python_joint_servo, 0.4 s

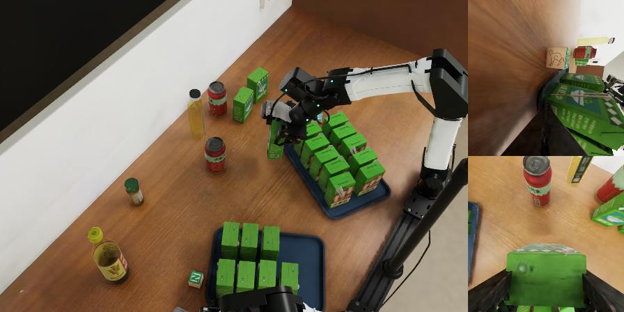R joints 16 100 73 -32 -8 -12, 414 -103 138, 44 26 -86, 51 -86 0, 55. L joints 44 128 64 -50 60 28, 301 339 19, 46 -76 -46, 23 -40 89, 0. Camera 78 580 1101, 33 -47 -82, -82 -58 0
right.servo_j([0.272, 1.740, 1.272, -0.552, -0.139, -0.218])
right.gripper.move(0.055)
left.servo_j([0.764, 2.229, 1.111, -0.865, 1.043, 0.487])
left.gripper.move(0.000)

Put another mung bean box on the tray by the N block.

right.servo_j([0.617, 1.525, 1.099, -0.517, 0.072, 0.109])
right.gripper.move(0.033)
left.servo_j([0.765, 2.239, 1.094, -0.837, 0.947, 0.480])
